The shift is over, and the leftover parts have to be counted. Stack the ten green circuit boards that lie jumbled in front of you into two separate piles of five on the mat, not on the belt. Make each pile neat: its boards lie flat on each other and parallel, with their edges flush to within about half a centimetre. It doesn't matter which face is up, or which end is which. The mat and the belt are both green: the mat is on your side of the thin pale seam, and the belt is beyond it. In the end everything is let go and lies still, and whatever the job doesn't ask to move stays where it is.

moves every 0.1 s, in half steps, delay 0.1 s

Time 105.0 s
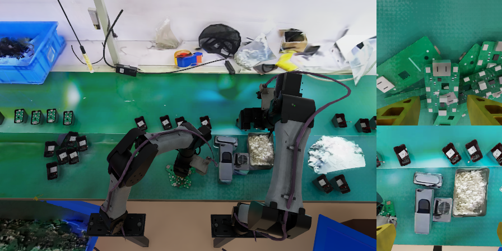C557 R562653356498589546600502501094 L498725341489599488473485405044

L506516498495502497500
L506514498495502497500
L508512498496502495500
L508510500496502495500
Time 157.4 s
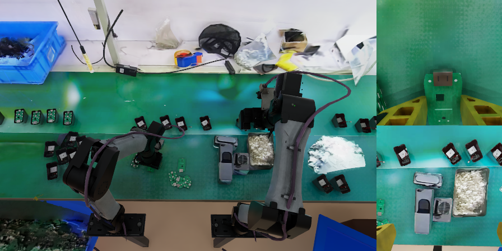C557 R562653356498589546600502501094 L465728348501600503596500473029

L498502499500500500523
L498500499500500500515
hold
hold
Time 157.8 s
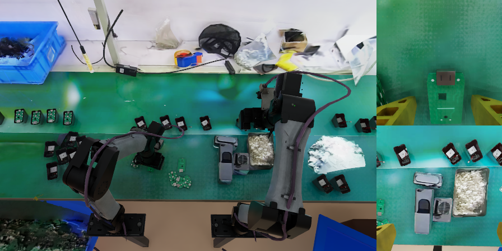C557 R562653356498589546600502501094 L464728348500600503596501473051

hold
L501486498
L501472498
L522442498498494499500
L545412504499488498500
L589404514501480496500
L621416509501474496500
L633444500496468495500
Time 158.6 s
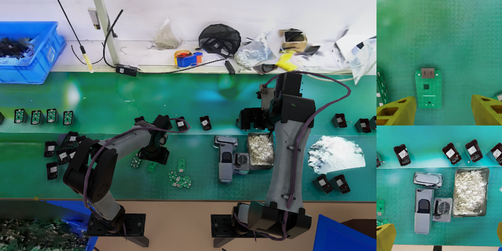C557 R562653356498589546600502501094 L473718351502600505597499477052

L629470492491464496500
L604494491491470498500
L588504496495478497500
L547524482493486504500
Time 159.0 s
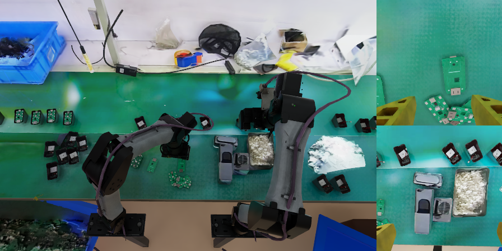C557 R562653356498589546600502501094 L494714351504600504599496487052

L519536472491490507500
L499526484493490506500
L491514496497490503500
L493504504499492502500
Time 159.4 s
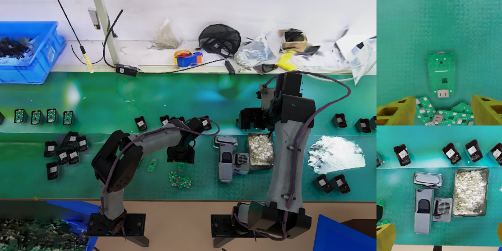C557 R562653356498589546600502501094 L497719348501600499600499492052

L497502503
L496502501
hold
hold
